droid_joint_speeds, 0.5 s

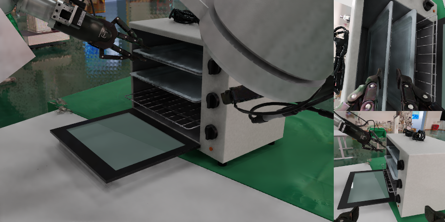R joints 34 58 -97 71 124 -80 -10, 344 -198 247, 27 84 -47, 95 -30 0, 119. L joints -4 -39 77 -115 -80 37 31, 424 183 253, 75 -48 -46, -52 0 -85, 26. Camera -227 -555 485, 66 65 -38, 70 -71 0

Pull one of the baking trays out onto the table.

[0.00, 0.01, -0.01, 0.00, 0.01, 0.01, 0.00, 0.00, -0.05, -0.04, 0.04, -0.06, 0.19, 0.04, -0.14, 0.80]
